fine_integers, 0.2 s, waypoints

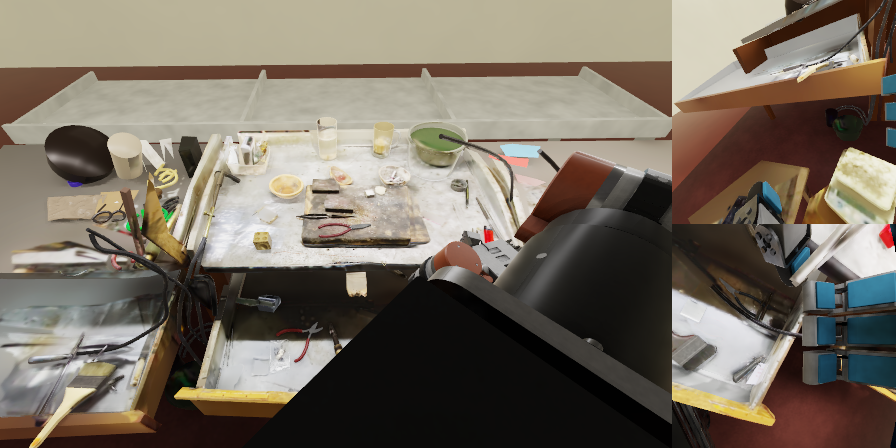R 207 -649 -6, 9 7 -99, 79 60 12, 1, tips -99 -73 130, -81 -83 112, -55 -96 105, -30 -112 101. L 446 435 -153, 88 27 -40, 27 -96 -7, 144, tips -104 36 147, -157 205 127, -127 221 126, -94 234 127. Base. Head -44 45. Camera 110 -45 673, 51 -50 -70, -70 -71 -1
20733,-64886,-567,13803,27597,1646,127,-9874,-7335,12999,-8073,-8268,11232,-5482,-9621,10496,-3015,-11166,10082,44557,43515,-15325,-24507,-2814,-15960,14418,-10434,3596,14694,-15701,20478,12703,-12676,22141,12629,-9425,23392,12695,0,0,0,-7720,7867

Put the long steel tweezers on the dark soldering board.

20548,-64738,-837,13928,27532,1658,1370,-9888,-7180,13125,-8327,-8677,11689,-5820,-10224,11217,-3344,-11815,10871,44546,43515,-15303,-24512,-2828,-15943,14449,-10444,3564,14700,-15707,20486,12697,-12678,22144,12626,-9449,23434,12671,0,-2,-3,-7706,7851
